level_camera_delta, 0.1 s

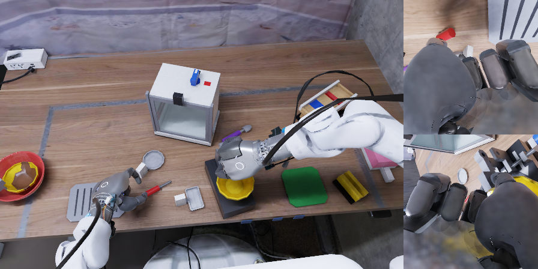R 75 737 382, -19 78 60, 95 -1 31, 12, tips -28 -146 245, -27 -167 246, -8 -135 152, 11 -139 143, 32 -146 135. L -174 830 343, 42 87 25, -49 -1 87, 32, tips -22 146 241, -21 185 240, 0 141 147, 18 145 139, 35 150 128. Camera 885, 0 84 54, 100 0 0

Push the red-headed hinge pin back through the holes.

R500500500500500500488i500500500l500500500 L512520505500497499503t500501500i500499500
